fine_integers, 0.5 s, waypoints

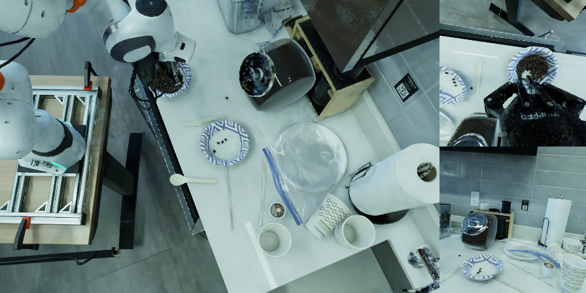R 366 207 70, 1 -1 -100, -49 87 -1, 19. Camera 533 -333 1071, -1 30 -95, 100 2 0
36609,20726,6978,-8020,30293,-157,1861

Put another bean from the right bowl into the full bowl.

49096,1284,7498,-9397,30022,-15,1866
